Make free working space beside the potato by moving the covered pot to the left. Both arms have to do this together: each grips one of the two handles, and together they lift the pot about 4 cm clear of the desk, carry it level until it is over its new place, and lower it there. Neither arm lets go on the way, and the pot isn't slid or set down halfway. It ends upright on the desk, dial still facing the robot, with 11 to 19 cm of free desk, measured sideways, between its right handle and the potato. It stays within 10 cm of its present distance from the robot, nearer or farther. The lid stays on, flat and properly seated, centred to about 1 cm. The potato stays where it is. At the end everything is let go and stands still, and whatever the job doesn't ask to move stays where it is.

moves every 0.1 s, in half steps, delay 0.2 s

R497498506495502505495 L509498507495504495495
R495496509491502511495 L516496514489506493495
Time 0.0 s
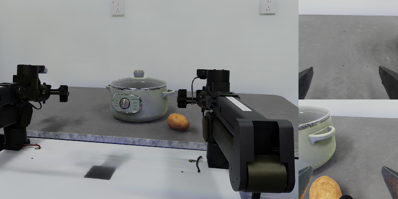C514 R542551462483519597598507516088 L413553486520525595598496481088

R494486517483504520489 L531482526484512486489
R491480523479506526491 L540472533480516479491
R489478527478508530487 L546468538477518477487
R491480527476508531491 L546472538477518477491
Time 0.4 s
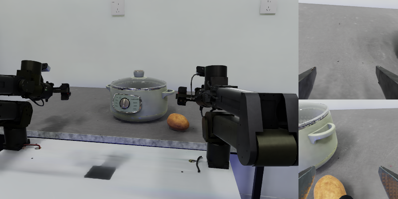C514 R540551464482527594598516514078 L416554489525535590597488478078

R491482527476508531487 L546474536475518477487
R487484525474508531490 L546476536473518476491
R485488522472506531486 L546478534472518478487
R485488522472506531491 L544484532470518478491
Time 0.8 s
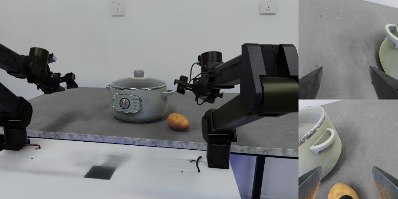C514 R539547469481539590594535505062 L424549497540545580591470472062

R485490522472506533487 L545488530470518478487
R485492524472506533491 L546486532470518478490
R485492524472506531487 L547488530470518478487
R485492522474506529491 L543490527470516480491
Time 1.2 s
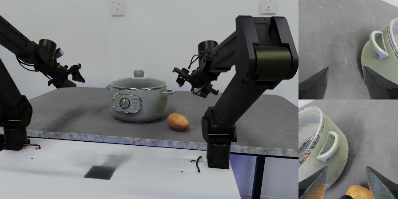C514 R536545474476550583586551494045 L432546504554553566583452470045

R490496513483504520495 L530494516480512485500
R493498511486504516500 L527498511483510488500
R493498511484504516500 L527498513483510488500
R492496513486504516500 L527496513485510490500
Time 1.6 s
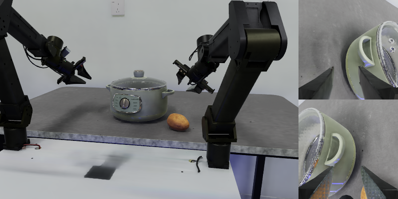C514 R534544478470557576577562483035 L438545509565555552574439472035

R493498509488502513500 L523498509487508490500
R495498507491502509500 L518498504491508493500
R497498508493502509500 L516500504491506495500
R497500508493502509500 L517498506491506495500
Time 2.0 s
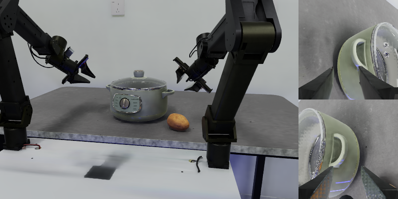C514 R533543480467561572571566477035 L442544512570555545570433475035

R495498507491502509500 L517500506491508493500
R495498507491502509500 L517500506491508493500
R497498506495502507500 L514500504495506495500
L508500501
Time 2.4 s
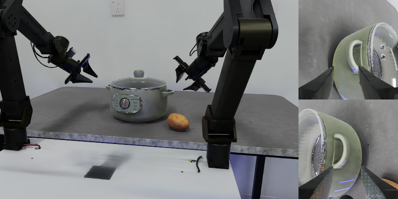C514 R532543481465563570568568473035 L444544514573555540567429476035

L506500499
L506500499
L506500499
L506500499
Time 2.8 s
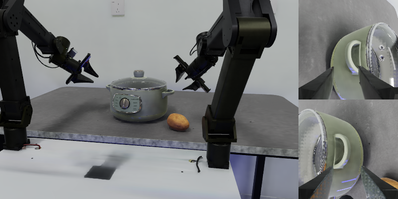C514 R532543482464563569566569472035 L445544514574555539566428477035

hold
hold
hold
hold
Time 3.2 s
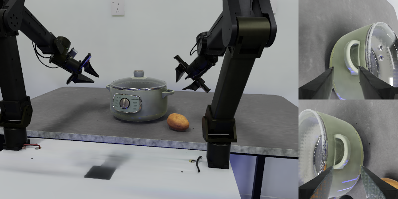C514 R532543482463563569566570471035 L445544514575555538565428476035

R496510516 L513508508
R492520529 L526516515
R487528539 L535524525
R485530540 L535526528
R483532542 L537528531
R481532538 L535526528
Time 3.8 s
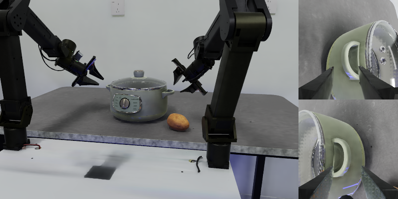C514 R530547487462563568566570471035 L451548516576555536564427476035

R489522525 L522516521
R494514519 L514510518
R492516519 L514510518
R495512511500500498465 L510510513500496500465
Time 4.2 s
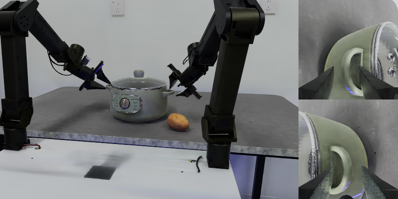C514 R527552493463563568566570472035 L457552520575555536564427476035

R499504506500502498465 L501504508500496500465
R502500502500502498480 L497500508502496502480
R502502502500502498488 L497498506504498500488
R502502502500502498488 L497498506504498500488
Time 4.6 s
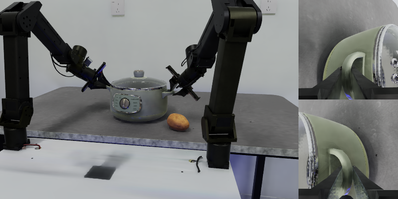C514 R526554495462563568566570472013 L459554521575555536564427477013

R504502502500502498488 L497498506504498500488
R504478502 L497476506
R504454502 L497454506
R502458500 L498458504
R503462508508502503490 L501460508506502497490
R504464517512502503490 L502462514511500495490
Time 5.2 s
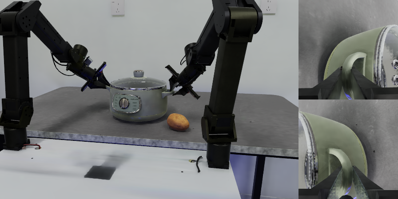C514 R525554494463566565567567469013 L459554520574558536566428480013

R504464519512502501490 L502462516513500494490
R504464519514502502490 L502462516513500494490
R504464519514502502490 L502462516513500494490
R504466519514502502490 L502464516513500494490
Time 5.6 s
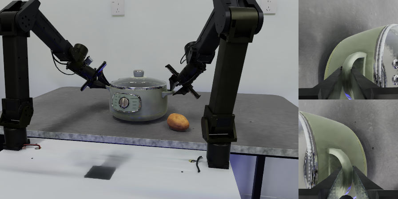C514 R525553492463568563567566467013 L459554519573559534567428481013

R504470519512502501490 L502466516511500495490
R502476516510502503490 L502472514509500495490
R501484510508502503490 L501482508506500497490
R501492504 L502492502
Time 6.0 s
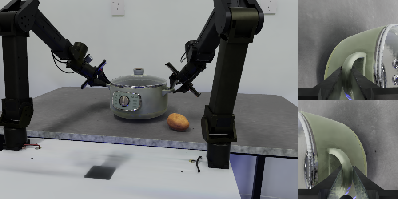C514 R526551494463566566567567470013 L459551520574558536566428479013

R502496502
hold
hold
R500480502 L500482498
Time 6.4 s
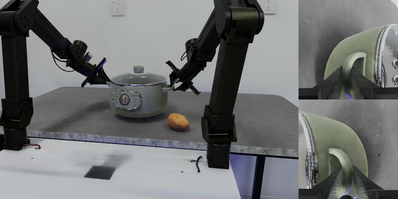C514 R526549495463564567567569471013 L459549521574556537566428477013

R500462502498502502490 L500464498496500500490
R488460502 L486464500
R475470505498502502490 L473472503
R451492504 L451492502494500501490
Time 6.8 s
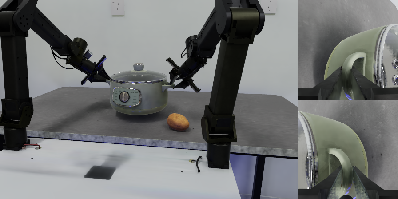C514 R525545495463564567566569471013 L459545522574556537566428477013

R435504504492500499490 L435504502492500503490
R427508507494500499490 L425506503494500503490
R426506509 L427504507
R440504509 L441502507
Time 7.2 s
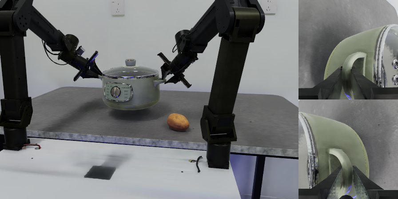C514 R515542496462564566565570470013 L449543523574557536566428478013

R440506509 L441504507
R435508508499502494490 L435504504
R441508507 L439506503
R441508505499502494490 L441506501496504498490
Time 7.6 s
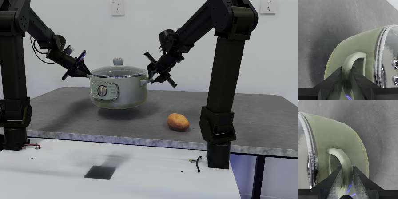C514 R502542499461564566565570470013 L435542525573557537567429479013

R439508507499502494490 L437506502495504495490
R459508503499500494490 L458504499495504495490
R469508502499500492490 L468504496495504495490
R469508504499502490490 L470504496495504495490
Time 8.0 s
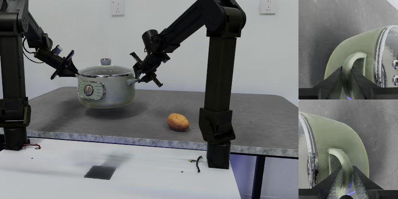C514 R489542500461564566564571470013 L423542527573557538567429479013

R471512503499502490490 L470506494495504493490
R482514500499502490490 L481508492495504493490
R498524500499502490490 L497518492495506493490
R506532499501502490490 L505524491495506493490
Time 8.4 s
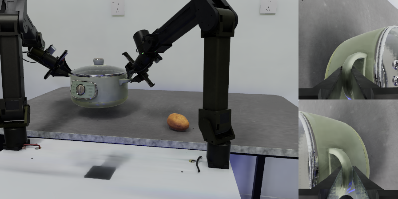C514 R482542501460564565564571469013 L416542528572558538568429479013

R510540499501502490490 L509532491497506494490
R510544499501502488490 L509540489495504491490
R512544499499502488490 L509540489495504491490
R512540499501502488490 L509532489495504491490
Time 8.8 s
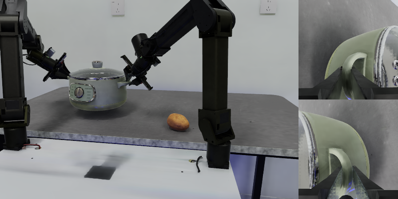C514 R481546501460564565563571469013 L414546529572558538568430479013

R512536499501502490490 L511526489497504494490
R512534499501502490490 L511526489497504494490
R512536498501502490490 L510526487495504491490
R513540496501502490490 L510526487495504493490
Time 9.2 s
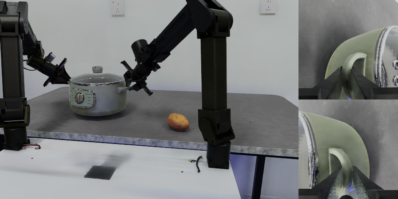C514 R481551501460564565564571469013 L414551529572558538568430479013

R511538493499502490490 L510526483495504493490
R511538491499502488490 L511528479493504491490
R511534489498502488514 L510524481493506493514
R513534490496502487510 L511522479493506495510
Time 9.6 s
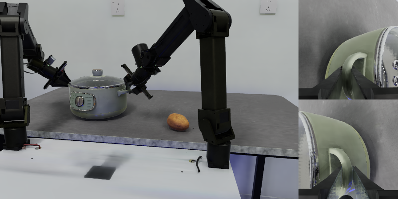C514 R481554501459563566563572471013 L414554529572557539568430478013

R512536487494500485506 L513524475489506495507
R507548477490496483500 L516542466476504497500
R505548474488494482500 L515548464474504499500
R503548472488492482500 L515550464472502499500
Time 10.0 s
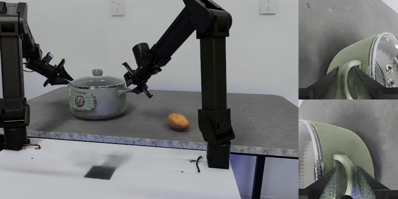C514 R482552503461559571560574471023 L413550531574552543566431471022

R518534456488492484500 L491528463476502499500
R531514443487494488500 L464500467484500500500
R540478438491496493512 L441468469492500499512
R543464433493496493512 L438452466494502499512
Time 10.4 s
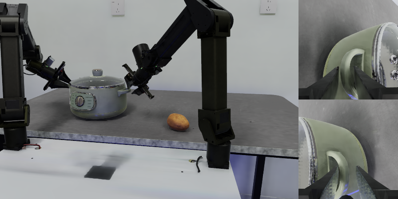C514 R484552500463561570563572471022 L413553527574555538565428477022

R538468438493496493507 L450452464494504497507
R533476446491496491500 L460458463493504495500
R521500462489498491500 L483478474493502495500
R511516477491498493500 L500494482493502495500
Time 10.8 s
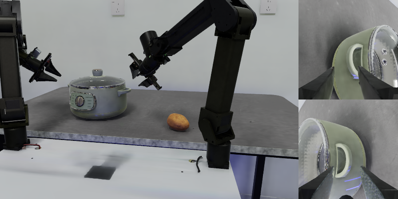C514 R490541491462560570563572472033 L400544524573556539567429477034

R504524486493498493500 L507502489493502495500
R503522488493498493500 L507502491495502495500
R503520488493498495500 L507504491495500495500
R503520488493498495500 L507504493495500495500
